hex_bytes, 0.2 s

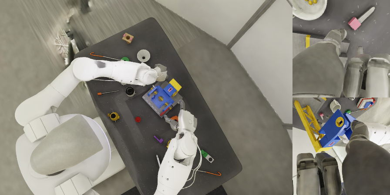R 130 1008 91, -33 88 36, -73 1 -69, 83, tips -59 -50 198, -58 -146 197, -23 -77 97, -4 -81 91, 15 -88 82. L 75 1258 350, -7 91 41, 98 0 18, 41, tips -46 74 199, -46 125 198, -21 75 100, -1 76 94, 18 83 84. Camera 1322, 0 99 16, 100 0 0

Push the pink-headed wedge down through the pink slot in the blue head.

8008008008008008001B88008008008008008008008008008008008008008008007FE7FB873800800800972800800800800800800800800800800800800800800800
